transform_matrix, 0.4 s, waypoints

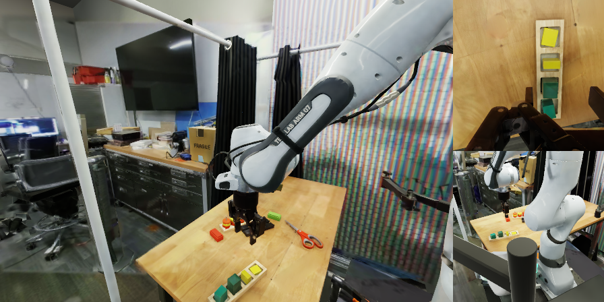R 448 76 171, 2 -2 -100, -99 11 -2, 61. Camera 134 461 563, 69 -68 -23, -70 -71 -1
matrix: -0.111 -0.994 0.021 0.448 -0.994 0.110 -0.020 0.076 0.018 -0.023 -1.000 0.171; gripper: 0.061

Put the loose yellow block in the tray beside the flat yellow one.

matrix: -0.100 -0.995 -0.001 0.439 -0.995 0.100 -0.006 0.078 0.006 0.001 -1.000 0.182
